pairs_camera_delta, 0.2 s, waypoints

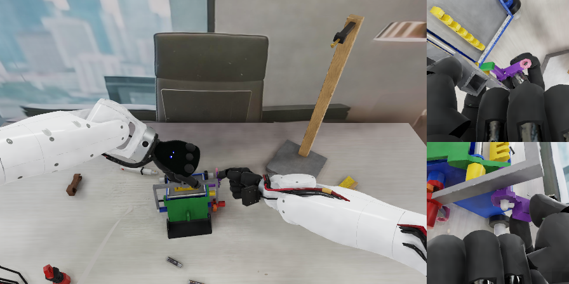R 19 91 739, -91 -40 12, 6 -40 -92, 10, tips -10 -138 187, -4 -152 186, -19 -117 104, -8 -115 99, 5 -116 88. L -71 103 677, -1 70 72, 99 -8 9, 16, tips -13 142 197, -10 162 189, -13 122 113, 1 121 103, 13 122 90. Camera 695, 0 -69 -73

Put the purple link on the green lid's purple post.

R: position x=-1 y=+1 z=+3 rotation rx=-8.5 ry=+0.6 rz=-1.2 grip=-10 thumb thumb_x=+0 thumb_y=+0 thumb_z=+0 index index_x=+0 index_y=+0 index_z=+0 ring ring_x=+0 ring_y=+0 ring_z=+0 | L: rotation rx=-0.1 ry=+0.1 rz=+0.4 grip=-16 thumb thumb_x=-1 thumb_y=+1 thumb_z=+0 index index_x=+0 index_y=+1 index_z=+1
